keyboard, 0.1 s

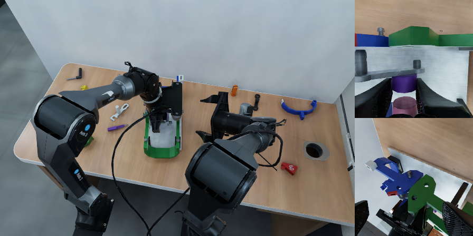R 83 668 467, -55 59 59, -15 63 -76, 90. L -44 731 513, 17 97 18, -1 18 -98, 29. Camera 807, 1 82 57, 100 -1 0

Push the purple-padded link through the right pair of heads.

L> x29
